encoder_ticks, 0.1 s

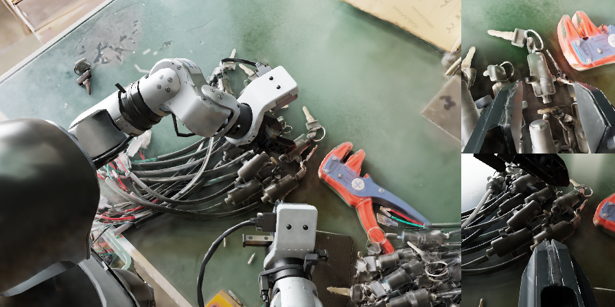R joints -13 -49 8 -38 57 40 5, 283 -70 70, 64 67 -37, 70 -71 -8, 0. L joints -63 22 -16 9 -100 71 66, 372 4 66, 59 -36 -72, -31 -93 21, 42. Camera 49 -199 758, 32 31 -90, 70 -72 0
1901,1489,2144,1620,2700,2502,2102,0,1328,2298,1865,2149,905,2850,2794,42

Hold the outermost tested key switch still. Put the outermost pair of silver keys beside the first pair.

1901,1489,2144,1620,2700,2502,2102,0,1288,2251,1826,2183,925,2842,2815,43
